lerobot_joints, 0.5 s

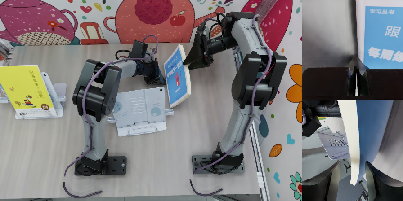R joints -5 127 108 -83 -57 -13, 372 -121 155, -4 85 -52, 1 -52 -85, 43. L joints -20 124 73 -11 39 -34, 364 -33 12, 13 -72 -68, 1 -69 73, 0. Camera -23 28 810, 35 0 -94, -2 -100 -1
{"right_j1.pos": -4.5, "right_j2.pos": 127.3, "right_j3.pos": 108.4, "right_j4.pos": -83.1, "right_j5.pos": -57.5, "right_j6.pos": -13.4, "right_grip.pos": 50, "left_j1.pos": -20.0, "left_j2.pos": 123.6, "left_j3.pos": 72.6, "left_j4.pos": -10.9, "left_j5.pos": 39.3, "left_j6.pos": -34.0, "left_grip.pos": 0}

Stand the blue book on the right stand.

{"right_j1.pos": -5.6, "right_j2.pos": 130.6, "right_j3.pos": 107.8, "right_j4.pos": -82.1, "right_j5.pos": -57.8, "right_j6.pos": -17.0, "right_grip.pos": 51, "left_j1.pos": -21.0, "left_j2.pos": 123.5, "left_j3.pos": 72.7, "left_j4.pos": -11.4, "left_j5.pos": 38.2, "left_j6.pos": -33.7, "left_grip.pos": 0}
